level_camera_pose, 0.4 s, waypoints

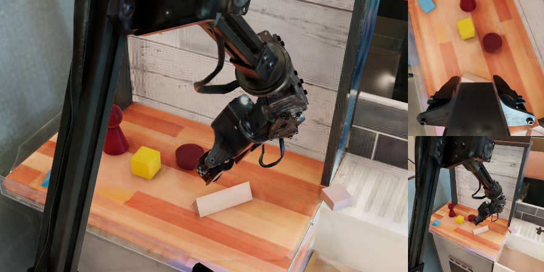R 19 456 516, -38 85 36, 70 1 71, 48. Camera 530, 0 63 78, 100 0 0
R505614379462585536570501571048

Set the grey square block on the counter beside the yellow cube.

R533616372476586545589501546049
